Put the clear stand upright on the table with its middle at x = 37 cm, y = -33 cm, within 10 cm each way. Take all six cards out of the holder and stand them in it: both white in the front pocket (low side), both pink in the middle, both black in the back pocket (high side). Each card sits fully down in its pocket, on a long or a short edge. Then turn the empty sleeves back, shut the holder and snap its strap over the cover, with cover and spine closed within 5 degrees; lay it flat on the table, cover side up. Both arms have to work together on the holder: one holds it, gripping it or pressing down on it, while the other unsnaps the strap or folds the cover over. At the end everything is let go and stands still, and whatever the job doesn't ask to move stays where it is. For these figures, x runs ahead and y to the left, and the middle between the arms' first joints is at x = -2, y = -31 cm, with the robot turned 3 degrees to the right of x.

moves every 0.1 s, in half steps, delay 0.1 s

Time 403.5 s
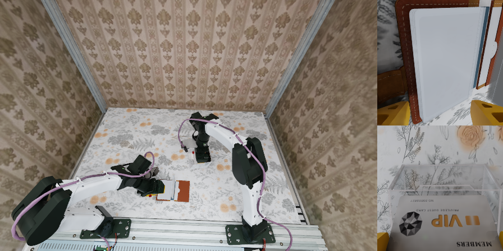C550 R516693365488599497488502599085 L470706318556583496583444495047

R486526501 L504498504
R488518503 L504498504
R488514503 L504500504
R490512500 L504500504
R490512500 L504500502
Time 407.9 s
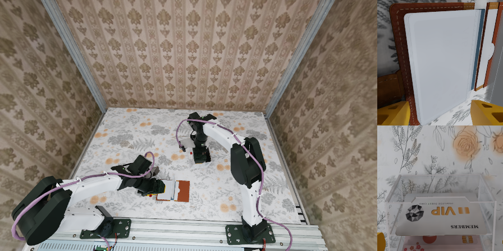C550 R513693365486599497488502599092 L470706319557582497582443493048

R502450500501498514500
R506452504505500512500
R508452506506500508500
R508452508506498508500
R508454508506498506500
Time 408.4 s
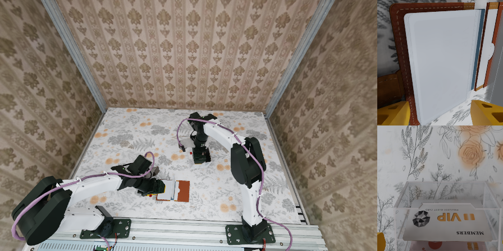C550 R512692364482598494488504599092 L470706319557582497582443493048

R508454508506498506500
R508454508508500506500
R510454508508500506500
R510456508508500506500
R510456508508500506500
R510456508508500506500
R510456508508500506500
R510456508508500506500
R508458508506498506500
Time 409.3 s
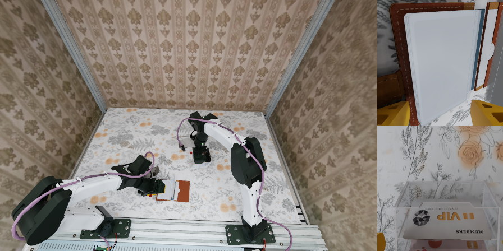C550 R512692364481598494489504599092 L470706319557582497582443493048

R504466504506498504500
R500480502
R500490498
R500494498
R500494500
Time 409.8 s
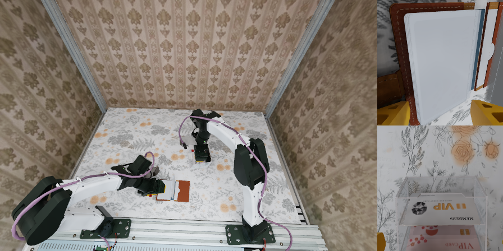C550 R513687365480598497488501599092 L470706319557582497582443493048

R498494500
R498494500
R498494500
R498494500
R498494500
R498494500
R498494500
R498496500
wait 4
L502500500
L506500500
L510500500
L512498501
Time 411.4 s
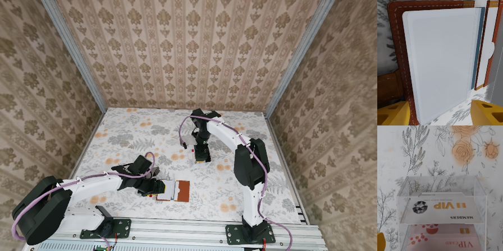C550 R513687365480598497488501599092 L471706318556582496582443493048

L514496505
L516494509
L515494511
L515494511
L515494511
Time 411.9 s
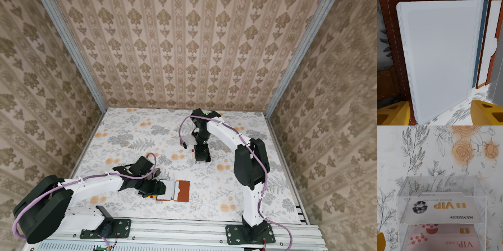C550 R513687365480598497488501599092 L471707317555583495583444493048

L515492511
L515492511
L515492511
L515492511
L513494511
L513494511
L515492511
L515492511
L515492511
L515492511
R500490500 L517488511
R500480500 L521482511502498494500
R499474488498508508500 L525472511501498488500
R499474472497514512500 L525462511501498484500
